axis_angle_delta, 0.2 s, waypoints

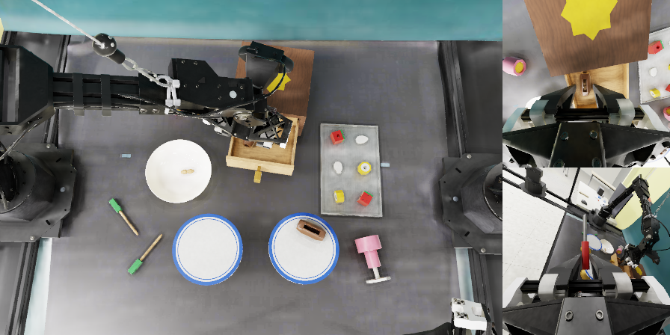R -246 -173 262, 14 93 -33, 88 3 47, 15. L 113 15 80, 16 -4 -99, -29 -96 -1, 35. Camera -173 1 787, 29 1 -96, 3 -100 -1

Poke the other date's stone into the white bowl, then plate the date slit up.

right position: 0.0 0.0 0.0; rotation: -0.32 0.07 -0.94 0.1; gripper: 0.0
left position: 0.1 -0.1 -0.8; rotation: -0.99 0.04 0.15 0.3; gripper: 3.5
